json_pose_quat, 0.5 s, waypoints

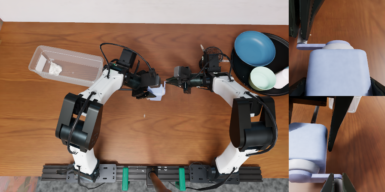R 372 -66 112, 12 90 -41, 99 -8 12, 7. L 337 -1 103, -6 -75 -65, -100 6 2, 57. Camera 32 43 895, 33 0 -94, 1 -100 1
{"right": {"position": [0.372, -0.066, 0.112], "rotation": [0.330, -0.595, -0.591, -0.432], "gripper": 0.007}, "left": {"position": [0.337, -0.001, 0.103], "rotation": [0.308, 0.625, -0.660, 0.279], "gripper": 0.057}}

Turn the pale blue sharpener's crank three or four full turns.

{"right": {"position": [0.378, -0.066, 0.106], "rotation": [0.335, -0.600, -0.587, -0.427]}, "left": {"position": [0.336, -0.001, 0.103], "gripper": 0.016}}
